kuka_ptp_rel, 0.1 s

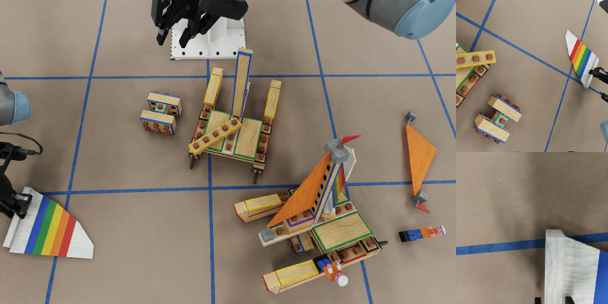R joints 57 -69 73 -56 112 233, 658 -515 30, 25 -7 -97, 12 99 -4, 27. L joints -30 -143 -112 -90 -109 -101, 391 -78 355, 16 -48 -86, 32 -80 51, 50. Camera 851 -9 816, -41 6 -91, 5 100 5

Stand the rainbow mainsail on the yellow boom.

R: GRIP(27.0)
L: PTP_REL {A1 0.31, A2 0.29, A3 0.75, A4 -1.28, A5 0.30, A6 -0.49}
L: GRIP(50.4)
